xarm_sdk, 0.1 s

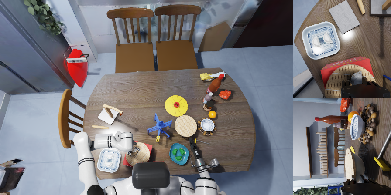R 285 -311 66, 97 20 -11, -11 -3 -99, 18. L 235 92 126, 0 0 -100, 86 -51 0, 41. Camera 71 -10 1302, 42 -1 -91, -5 -100 -2
right.set_servo_cartesian([284.7, -310.8, 65.6, -96.3, -0.2, -78.2])
right.set_gripper_position(237)
left.set_servo_cartesian([235.3, 91.8, 126.2, -180.0, 0.1, 59.1])
left.set_gripper_position(537)

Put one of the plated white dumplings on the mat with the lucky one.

right.set_servo_cartesian([284.6, -310.7, 65.5, -96.4, -0.2, -78.1])
right.set_gripper_position(234)
left.set_servo_cartesian([235.4, 91.7, 126.2, -180.0, 0.1, 59.1])
left.set_gripper_position(556)
